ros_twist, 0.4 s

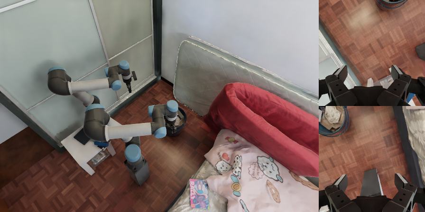R 318 -332 747, -1 0 -100, -29 -96 0, 85. L 369 211 723, 1 0 -100, -47 -88 0, 81. Camera -223 -742 1969, 42 40 -81, 69 -72 0

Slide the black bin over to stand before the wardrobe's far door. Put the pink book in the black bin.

right_twist: {linear: {x: -0.046, y: -0.255, z: -0.076}, angular: {x: 0.01, y: -0.01, z: 1.13}}
right_gripper: {position: 0.085}
left_twist: {linear: {x: 0.104, y: -0.115, z: -0.150}, angular: {x: -0.03, y: 0.00, z: 0.70}}
left_gripper: {position: 0.069}
